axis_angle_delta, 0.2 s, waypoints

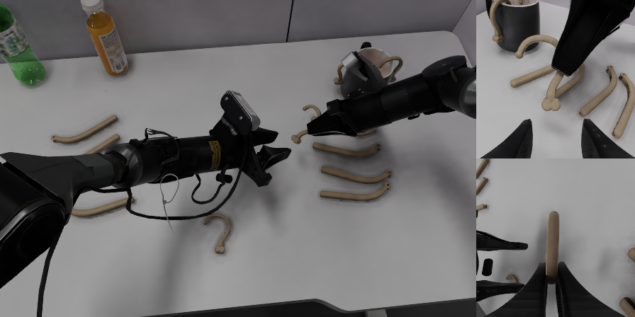R 397 -184 104, 15 75 -65, 20 -66 -72, 6. L 374 -112 91, 31 -85 -43, -91 -39 11, 37. Camera 6 -18 714, 49 -4 -87, -7 -100 0

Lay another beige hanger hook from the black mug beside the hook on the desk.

right position: -0.2 0.2 0.2; rotation: 0.80 0.42 0.42 0.8; gripper: 0.0
left position: 0.1 -0.1 0.6; rotation: -0.93 -0.34 0.13 0.7; gripper: 3.8
